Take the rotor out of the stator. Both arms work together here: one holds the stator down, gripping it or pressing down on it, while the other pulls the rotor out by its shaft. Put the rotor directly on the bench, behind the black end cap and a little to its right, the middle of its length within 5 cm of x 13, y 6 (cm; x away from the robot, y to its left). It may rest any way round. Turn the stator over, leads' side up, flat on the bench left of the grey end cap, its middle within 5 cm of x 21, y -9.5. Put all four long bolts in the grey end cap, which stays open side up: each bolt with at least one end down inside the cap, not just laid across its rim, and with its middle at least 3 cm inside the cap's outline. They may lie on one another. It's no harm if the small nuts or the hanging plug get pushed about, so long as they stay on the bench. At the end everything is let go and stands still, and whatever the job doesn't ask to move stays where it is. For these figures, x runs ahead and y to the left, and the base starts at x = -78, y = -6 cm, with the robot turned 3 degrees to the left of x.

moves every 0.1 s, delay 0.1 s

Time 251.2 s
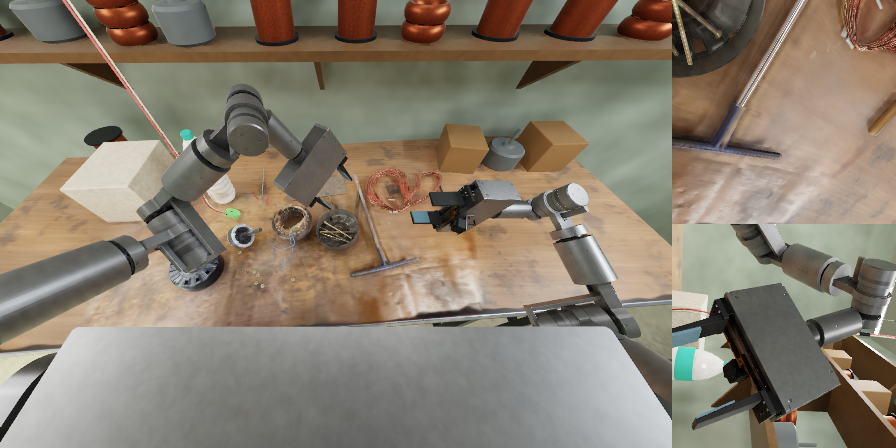C555 R545590316402484488518403484068e632616266 L501604342547586520560452564082e422579305 E500554

hold
hold
hold
hold
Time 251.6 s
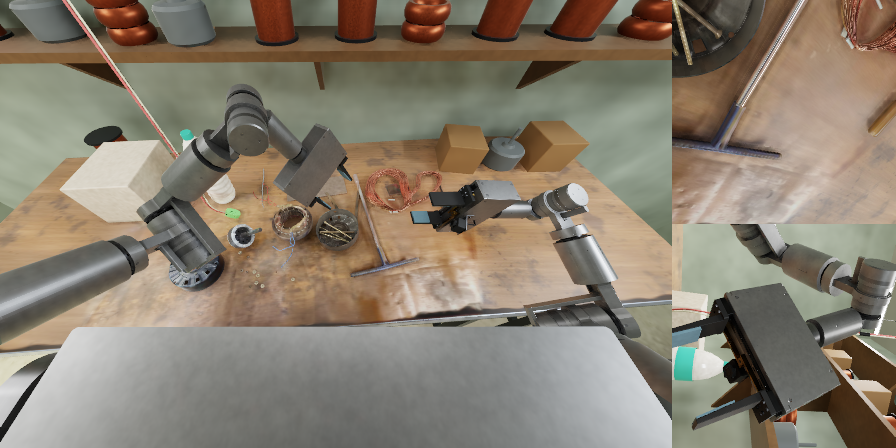C555 R545590316402484488518403484068e632616266 L501604342547586520560452564082e422579305 E500554

hold
hold
hold
hold
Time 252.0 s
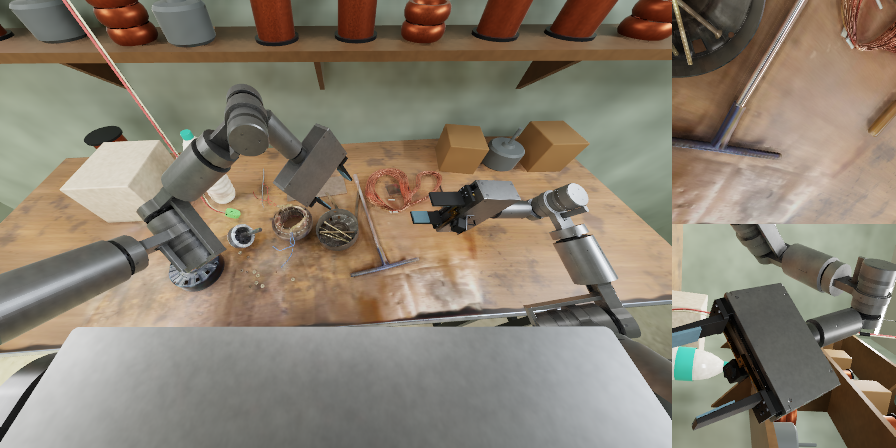C555 R545590316402484488518403484068e632616266 L501604342547586520560452564082e422579305 E500554

done
